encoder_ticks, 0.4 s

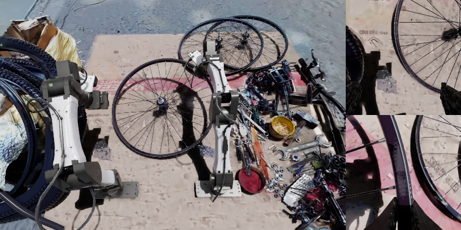R joints 2 136 133 -49 -9 -38, 603 -177 159, 58 18 -79, 59 -76 26, 15. L joints 13 77 98 -85 7 9, 271 278 306, 44 -1 -90, 3 -100 3, 94. Camera -182 -39 919, 54 1 -84, -1 -100 -2
2073,3599,3557,1487,1945,1619,15,2198,2929,3162,1079,2125,2155,94

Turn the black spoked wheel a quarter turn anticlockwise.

2086,3635,3605,1484,1917,1549,0,2198,2929,3162,1079,2125,2155,94
